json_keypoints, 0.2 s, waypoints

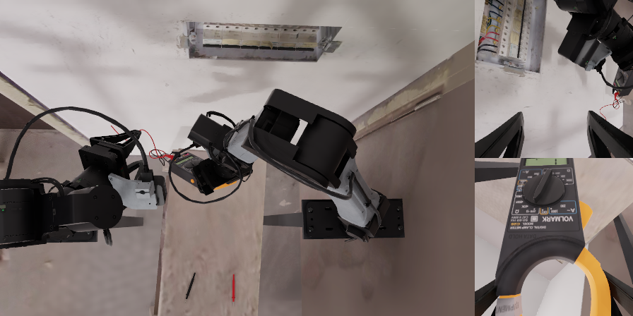R 90 -32 -130, -28 23 -93, 42 -84 -33, 78. L 116 109 161, 62 -51 -59, -72 -10 -68, 59. Camera -2 3 918, 14 -8 -99, -1 -100 8
{"right": {"points": [124.3, -58.7, -18.3, 69.6, 9.8, -113.8, 111.2, -73.1, -146.5]}, "left": {"points": [40.8, 170.4, 232.3, 87.3, 105.6, 134.4, 144.2, 113.1, 188.0]}}

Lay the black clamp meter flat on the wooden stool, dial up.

{"right": {"points": [104.8, -55.1, -83.5, 69.8, -15.1, -194.9, 90.8, -68.0, -205.4]}, "left": {"points": [40.1, 170.3, 232.4, 86.4, 105.5, 134.3, 143.7, 113.1, 188.2]}}
